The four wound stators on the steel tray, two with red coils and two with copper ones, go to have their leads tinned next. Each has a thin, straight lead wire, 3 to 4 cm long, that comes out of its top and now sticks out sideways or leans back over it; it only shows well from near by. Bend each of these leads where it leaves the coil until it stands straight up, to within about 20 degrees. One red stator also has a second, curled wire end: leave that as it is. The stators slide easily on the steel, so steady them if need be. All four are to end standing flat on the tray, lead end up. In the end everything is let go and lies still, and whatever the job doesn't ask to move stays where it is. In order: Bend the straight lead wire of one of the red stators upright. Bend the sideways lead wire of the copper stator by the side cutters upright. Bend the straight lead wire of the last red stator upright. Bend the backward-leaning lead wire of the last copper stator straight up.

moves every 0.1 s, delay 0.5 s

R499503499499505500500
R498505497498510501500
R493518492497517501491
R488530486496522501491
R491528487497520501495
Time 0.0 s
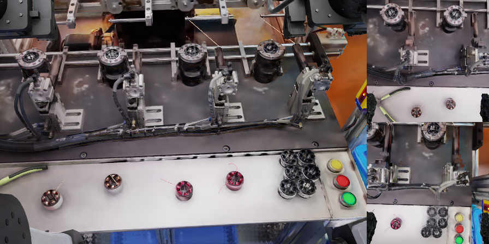C553 R549578355494588546600503508094 L444576347498585552600498506094

R492523490502525503489
R491520492507529504489
R487525488507528504484
R485526487507526505489
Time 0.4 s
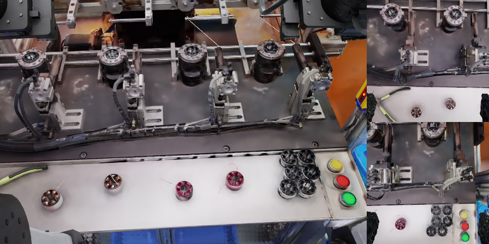C553 R546582354496590544600504501088 L444576347498585552600498506094

R489520491508523505495
R489520491507521504490
R488521489507518504490
R486525486505517503495
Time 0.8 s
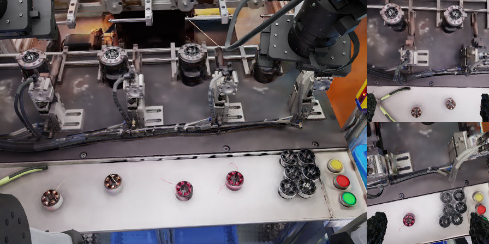C553 R541594348504592539598503483072 L444576347498585552600498506094

R491518490505514502500
R490519491504514502493
R489524490504514501493
R486533486502513500500
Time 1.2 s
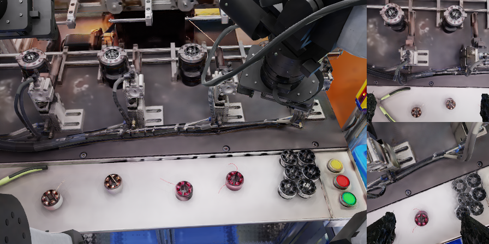C553 R534605343508592539593506465055 L444576347498585552600498506094

R491527490502511499500
R491526491502513499500
R489527489502514499500
R487533485501514499500
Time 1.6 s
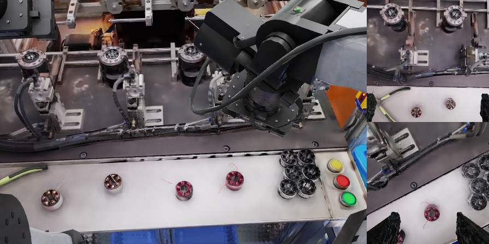C553 R529612338509592539589510456049 L444576347498585552600498506094

R493527488501512498500
R495526489502512498500
R496526489502512497500
R497528487500510495500
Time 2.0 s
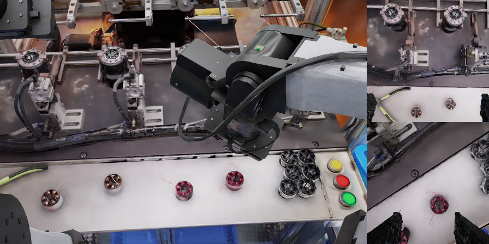C553 R523622333511592537585511448049 L444576347498585552600498506094

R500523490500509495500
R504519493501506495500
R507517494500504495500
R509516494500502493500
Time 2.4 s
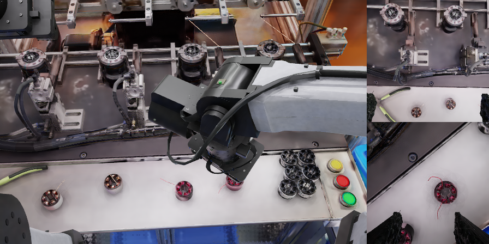C553 R519630329514592536580511442049 L444576347498585552600498506094

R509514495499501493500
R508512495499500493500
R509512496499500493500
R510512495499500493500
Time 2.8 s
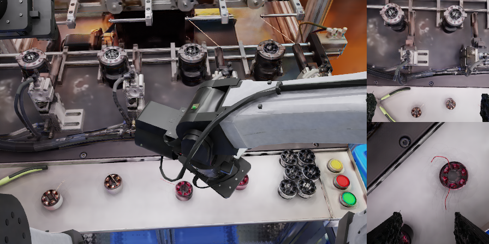C553 R517637326517592534577509437049 L444576347498585552600498506094

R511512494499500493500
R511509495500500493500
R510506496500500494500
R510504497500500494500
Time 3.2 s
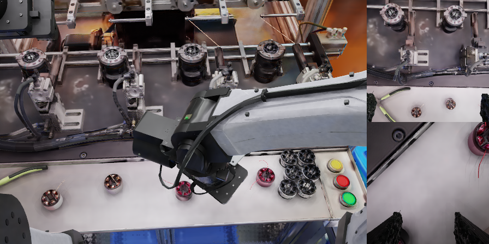C553 R516641325519592534577507436049 L444576347498585552600498506094

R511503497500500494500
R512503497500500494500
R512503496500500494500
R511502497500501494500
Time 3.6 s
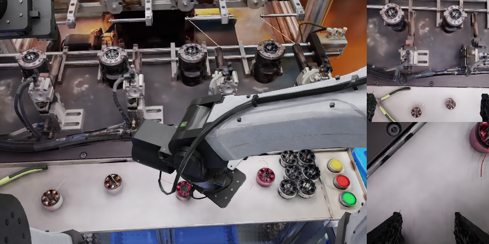C553 R516644325520592533577506437049 L444576347498585552600498506094

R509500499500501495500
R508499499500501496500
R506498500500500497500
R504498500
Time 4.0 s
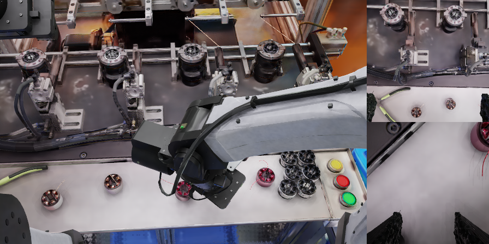C553 R517644324521592533577505437049 L444576347498585552600498506094

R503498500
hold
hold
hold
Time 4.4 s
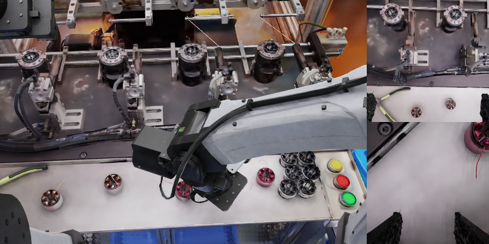C553 R519645324524591533577503437049 L444576347498585552600498506094

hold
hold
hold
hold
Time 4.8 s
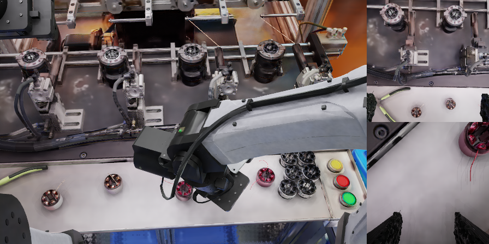C553 R519645324525591533577502437049 L444576347498585552600498506094

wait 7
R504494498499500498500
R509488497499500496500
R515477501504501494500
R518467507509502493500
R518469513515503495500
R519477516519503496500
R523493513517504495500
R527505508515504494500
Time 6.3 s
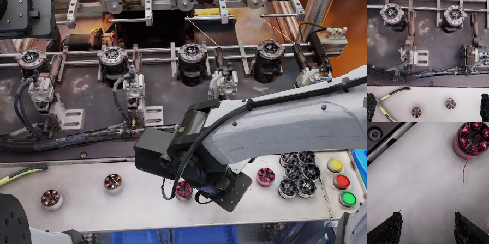C553 R522643323529590532577497437049 L444576347498585552600498506094

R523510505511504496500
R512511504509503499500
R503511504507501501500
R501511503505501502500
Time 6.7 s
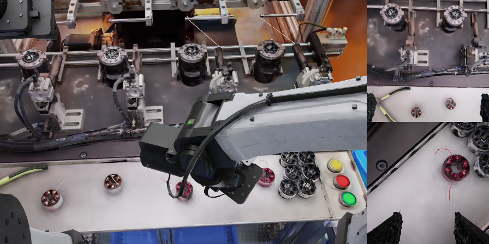C553 R527636327533584542577503436049 L444576347498585552600498506094

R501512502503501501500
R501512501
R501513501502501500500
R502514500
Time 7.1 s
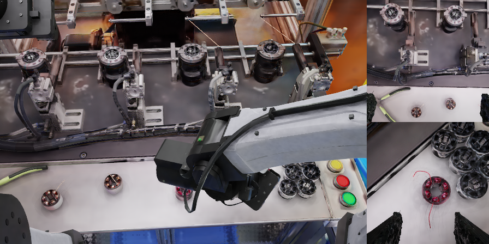C553 R535639327541578548575501434049 L444576347498585552600498506094

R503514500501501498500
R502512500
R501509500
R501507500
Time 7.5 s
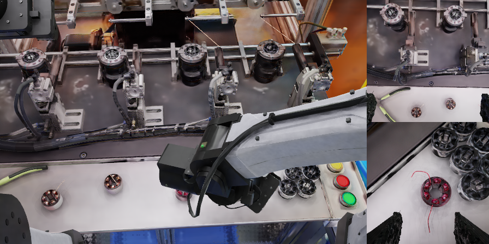C553 R535641327540578549575502434049 L444576347498585552600498506094

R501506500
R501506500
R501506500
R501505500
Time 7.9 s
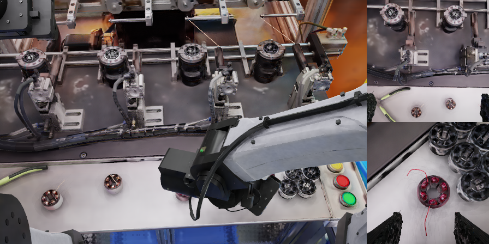C553 R536643327541577548575501434049 L444576347498585552600498506094

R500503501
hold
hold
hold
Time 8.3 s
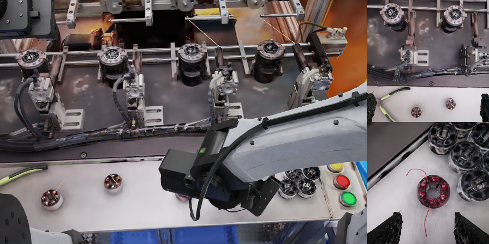C553 R536644327541577549575501434049 L444576347498585552600498506094

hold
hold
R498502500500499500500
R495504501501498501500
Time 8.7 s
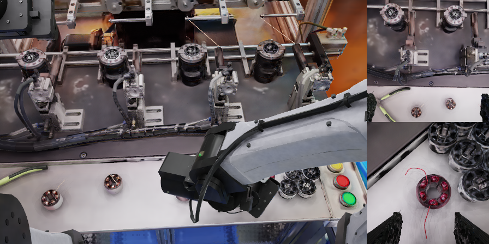C553 R536645327542576549575502434049 L444576347498585552600498506094

R495505501
R497506500
R499507499500498500500
R500508498
R499507498499498499500
R498505500
R498502500
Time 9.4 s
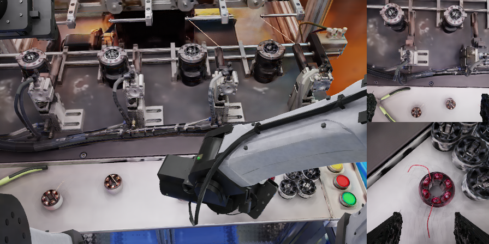C553 R536646327541576550575503434049 L444576347498585552600498506094

hold
hold
hold
R499500500499499500460
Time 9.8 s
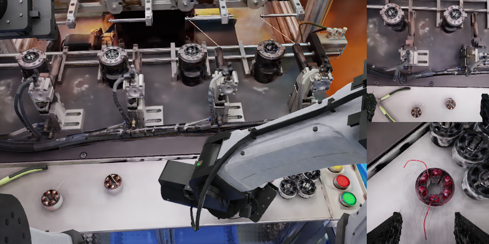C553 R536649327541576551576502435049 L444576347498585552600498506094

R499500500500499500460
R499500500500499500472
R500500500499499500492
hold
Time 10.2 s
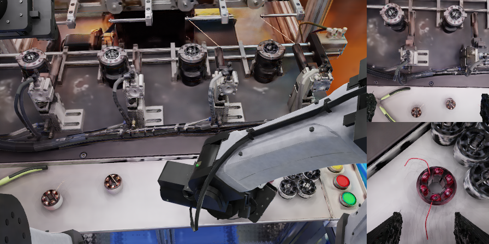C553 R536649327541576551576502435049 L444576347498585552600498506094

hold
hold
R499501498496500503498
R497502496493499505498
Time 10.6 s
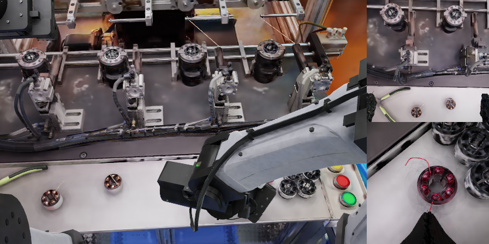C553 R535649327541576551576502436003 L444576347498585552600498506094

R494502494488498511498
R493501492483498516498
R492499491479499521498
R491498490478498523498
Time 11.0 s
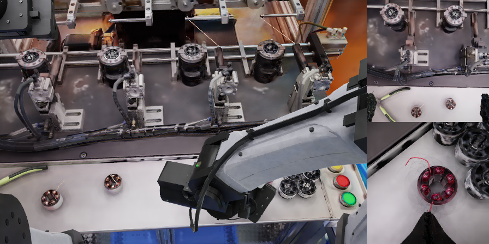C553 R535649327540576551577501437002 L444576347498585552600498506094

R490497490478497524498
R489497490478496524498
R488496491479496525498
R487495491479495526498
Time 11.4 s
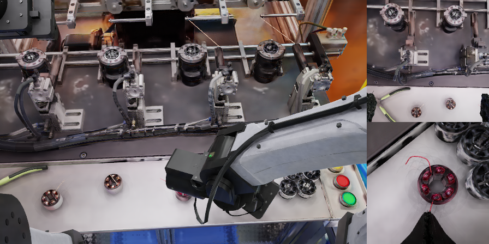C553 R535649326533583545578502437002 L444576347498585552600498506094

R489495493484496522498
R491495495489498517498
R492495497492499514498
R494495499493501512498
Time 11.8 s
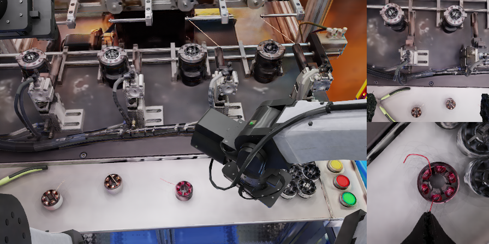C553 R536647326515595527576506435002 L444576347498585552600498506094

R496494501494502511498
R496495501496502509498
R495495500497501507498
R494495499498500506498
